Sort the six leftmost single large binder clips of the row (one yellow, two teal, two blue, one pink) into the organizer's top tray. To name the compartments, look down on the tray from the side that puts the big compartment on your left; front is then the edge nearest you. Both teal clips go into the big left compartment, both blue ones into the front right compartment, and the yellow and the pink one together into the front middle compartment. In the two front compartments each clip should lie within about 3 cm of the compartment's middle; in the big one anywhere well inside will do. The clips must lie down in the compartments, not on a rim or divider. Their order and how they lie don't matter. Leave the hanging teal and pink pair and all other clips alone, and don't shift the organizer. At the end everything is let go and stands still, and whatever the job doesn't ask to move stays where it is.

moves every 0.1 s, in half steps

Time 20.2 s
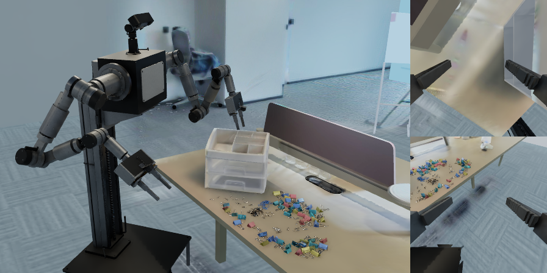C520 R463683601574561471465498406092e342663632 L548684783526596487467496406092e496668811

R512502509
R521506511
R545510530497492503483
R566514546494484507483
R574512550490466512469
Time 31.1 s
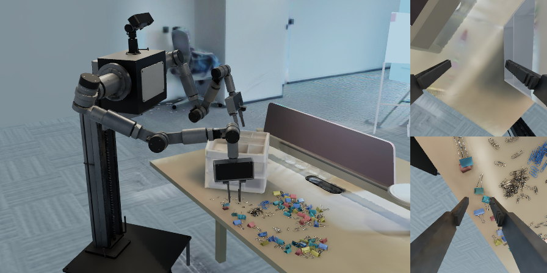C520 R531717646505600501600495508035e457644637 L548684783526596487467496406092e496668811

R501520502
R500504500e497504510
hold
hold
hold
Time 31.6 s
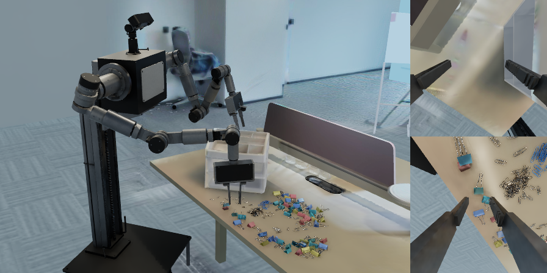C520 R531718645505600500600495508035e457644638 L548684783526596487467496406092e496668811

hold
hold
hold
R498514501
R499528503500496500500
R499546503
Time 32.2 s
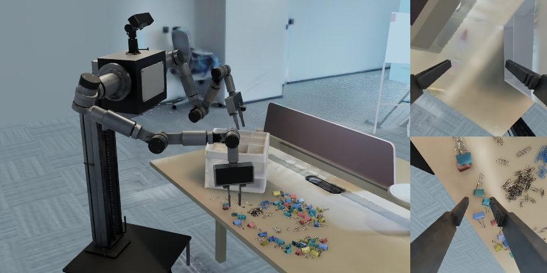C520 R531722646505600500599495509035e457645638 L548684783526596487467496406092e496668811

R501560502500496500500
R501546502
R503526501
R503512501501500497495
R500504500500500500495
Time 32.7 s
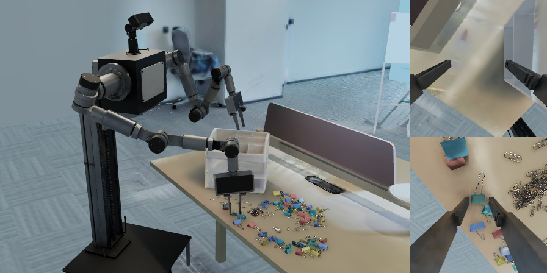C520 R531731646506600501599494511033e457645639 L548684783526596487467496406092e496668811

R500502500500500500489
R500502500500500500489
R500500500500500500489
R500500500500500500489
R500502500500500500489
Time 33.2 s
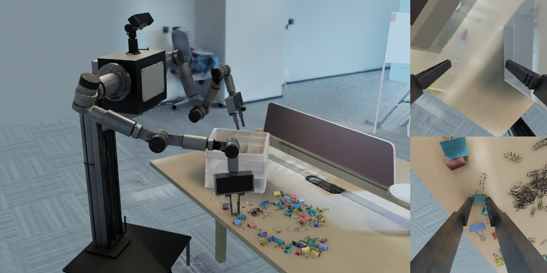C520 R532731646506600501599494511023e457644639 L548684783526596487467496406092e496668811

R500500500500500500495
R499484503500500500495
R499470503500500500495
R499444515502502499506
R500418528
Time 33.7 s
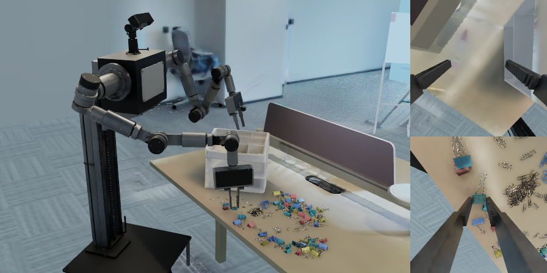C520 R531722649506600501599494510023e457645640 L548684783526596487467496406092e496668811

R496400548508508499500
R493390569515512499500
R493394581521516499500
R492402588523520500500
R493408596527524499500
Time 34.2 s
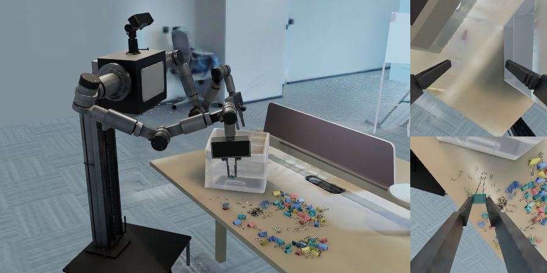C520 R529694669508598517599493493023e458642646 L548684783526596487467496406092e496668811

R493410603528526496500e496492553
R490418608529524498500e490494561
R488424613529524498500
R489432617526524497500
R489440621525522499500
